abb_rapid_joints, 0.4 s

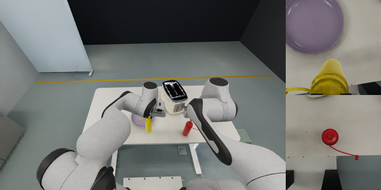R joints 0 -43 1 -143 -1 101 46, 328 -246 313, 1 -3 -100, 0 -100 3, 78. L joints -22 -16 -6 -135 -2 119 27, 402 34 223, 0 0 -100, -15 -99 0, 16. Camera -83 61 961, 68 2 -74, 0 -100 -2
T_ROB_R: MoveAbsJ [0.2,-43.1,0.7,-143.2,-1.2,100.7,46.1], vmax, fine, tool0;
T_ROB_R: g_MoveTo 78.0;
T_ROB_L: MoveAbsJ [-22.3,-16.0,-6.1,-134.8,-1.7,118.8,26.6], vmax, fine, tool0;
T_ROB_L: g_MoveTo 15.6;

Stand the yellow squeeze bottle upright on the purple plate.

T_ROB_L: MoveAbsJ [-17.7,-8.1,-5.8,-127.4,-0.8,119.4,16.2], vmax, fine, tool0;
T_ROB_L: g_MoveTo 0.0;
